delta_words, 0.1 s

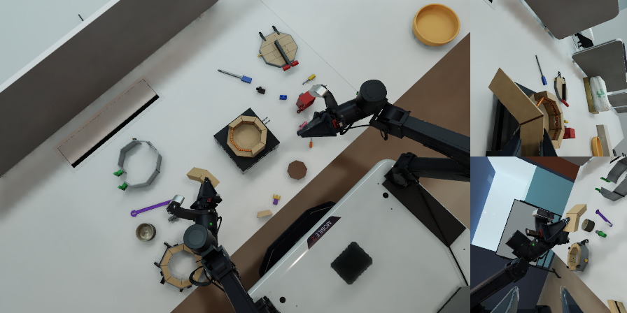R 159 918 263, -92 6 -40, -10 92 38, 36. L -101 1005 146, -7 28 96, 44 -85 28, 16. Camera 1200, -2 98 22, 100 2 0

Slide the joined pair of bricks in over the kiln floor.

R left 5 up 5 near 3 tipnear 5 tipright 1 close 7 L right 24 up 14 away 10 tipaway 5 ccw 1 tipright 3 close 16
